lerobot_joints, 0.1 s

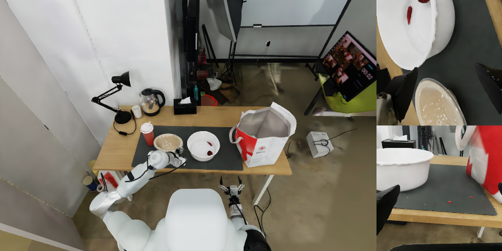R joints -104 87 33 132 0 1 -1, 404 -225 111, 100 -1 -2, 0 -100 8, 98. L joints 12 -47 14 -116 27 27 72, 533 62 143, 54 -38 -75, -69 31 -65, 64. Camera -113 9 1161, 67 1 -75, 0 -100 -2
{"right_j1.pos": -104.1, "right_j2.pos": 87.0, "right_j3.pos": 32.6, "right_j4.pos": 132.1, "right_j5.pos": -0.2, "right_j6.pos": 0.6, "right_j7.pos": -0.8, "right_grip.pos": 100, "left_j1.pos": 11.6, "left_j2.pos": -46.5, "left_j3.pos": 14.0, "left_j4.pos": -116.0, "left_j5.pos": 27.1, "left_j6.pos": 27.4, "left_j7.pos": 72.3, "left_grip.pos": 65}

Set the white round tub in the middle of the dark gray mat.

{"right_j1.pos": -104.1, "right_j2.pos": 87.0, "right_j3.pos": 32.6, "right_j4.pos": 132.1, "right_j5.pos": -0.2, "right_j6.pos": 0.6, "right_j7.pos": -0.8, "right_grip.pos": 100, "left_j1.pos": 1.0, "left_j2.pos": -52.5, "left_j3.pos": 21.7, "left_j4.pos": -109.1, "left_j5.pos": 31.3, "left_j6.pos": 20.7, "left_j7.pos": 80.6, "left_grip.pos": 58}
